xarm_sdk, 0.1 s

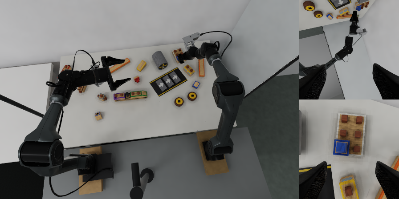R 533 -265 67, 36 11 -93, 31 -95 1, 83. L 333 77 308, 31 -90 -32, 94 23 27, 81. Camera -46 -5 908, 37 -2 -93, -9 -100 -2
right.set_servo_cartesian([532.8, -264.7, 67.0, 179.4, -22.0, 18.5])
right.set_gripper_position(750)
left.set_servo_cartesian([332.9, 77.3, 308.3, 139.1, 65.3, 65.5])
left.set_gripper_position(730)

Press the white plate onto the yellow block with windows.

right.set_servo_cartesian([552.9, -255.9, 75.8, 178.9, -26.1, 16.7])
right.set_gripper_position(756)
left.set_servo_cartesian([333.0, 77.3, 308.3, 139.0, 65.3, 65.3])
left.set_gripper_position(732)
